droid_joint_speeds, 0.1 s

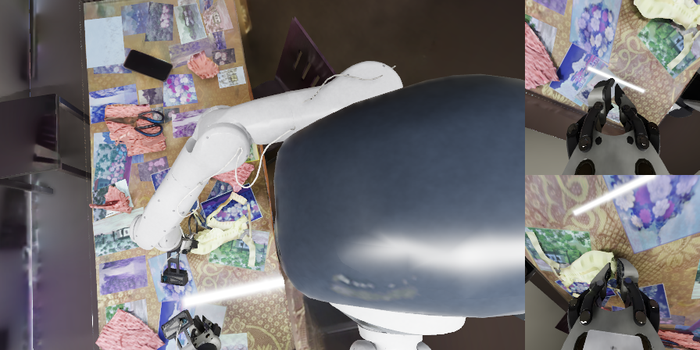R joints 8 -101 -53 -48 24 -34 42, 439 46 44, -13 20 -97, 98 -12 -16, 10. L joints 79 -45 -82 -113 35 -34 -76, 376 249 131, 26 -39 -88, -83 -56 0, 0. Camera 204 12 1002, 0 -20 -98, -100 2 0

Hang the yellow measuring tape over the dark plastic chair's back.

[0.30, 0.13, 0.11, -0.32, 0.18, -0.01, 0.13, 1.00, 0.00, 0.00, 0.00, 0.00, 0.00, 0.00, 0.00, 1.00]
